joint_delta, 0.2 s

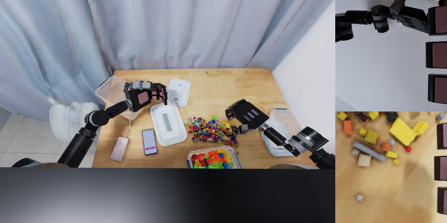R joints 121 -42 -143 -75 14 -20 28, 511 -398 90, 5 83 -56, 95 -22 -24, 51, tips -27 90 163, -28 143 170, -33 166 147, -31 183 119. L joints 59 85 114 65 -58 -30 112, 573 41 331, 56 -52 64, -7 75 66, 42, tips -22 -98 158, -30 -140 156, -37 -161 133, -36 -179 105. Torso joints 17. Base. Camera 114 1 904, 50 1 -86, 1 -100 0

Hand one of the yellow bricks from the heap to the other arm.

R500500500500500500500499t500500500i500500500m500501501 L504521493475486521488501t500500500i501498502m501498502r501498502 B500500500
